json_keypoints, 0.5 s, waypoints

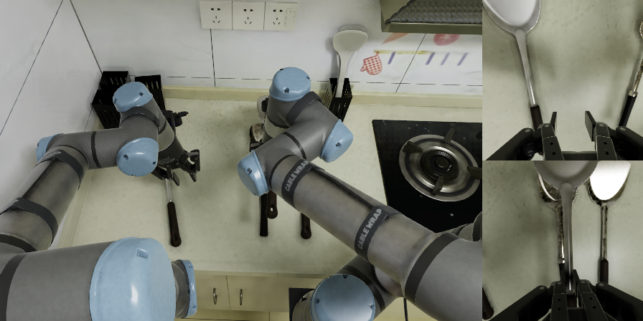R 361 -119 147, 2 4 -100, -2 -100 -4, 14. L 330 111 107, -8 -25 -96, 16 -96 24, 45. Camera -157 -55 994, 53 2 -85, 4 -100 0
{"right": {"points": [359.3, -124.2, 266.7, 361.6, -102.1, 147.5, 361.0, -136.3, 146.1]}, "left": {"points": [339.9, 141.3, 222.9, 335.5, 80.1, 114.9, 325.4, 142.0, 99.5]}}

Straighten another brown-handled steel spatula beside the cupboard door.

{"right": {"points": [361.5, -119.9, 263.0, 361.6, -110.1, 142.9, 361.7, -130.3, 143.0]}, "left": {"points": [321.7, 168.1, 216.7, 330.2, 137.4, 96.6, 313.6, 199.7, 96.8]}}
